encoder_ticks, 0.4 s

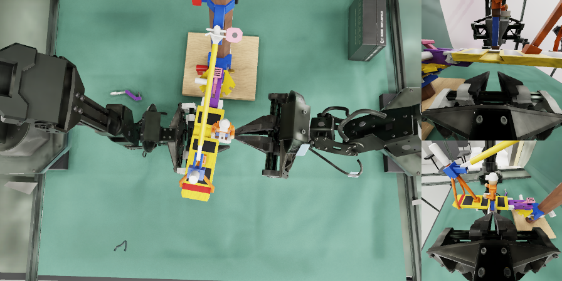R joints 12 -3 47 40 -25 -29, -31 -24 154, 10 91 -41, 99 -11 0, 1. L joints -4 38 46 -1 -91 -1, -29 3 86, -4 -99 12, -100 4 2, 21. Camera -154 8 795, 17 3 -98, 1 -100 -3
2183,2010,2587,2500,1762,1717,1,2002,2484,2573,2040,1014,2036,21

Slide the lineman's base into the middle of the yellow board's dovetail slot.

2187,1988,2601,2505,1757,1715,2,2002,2484,2573,2040,1014,2036,22
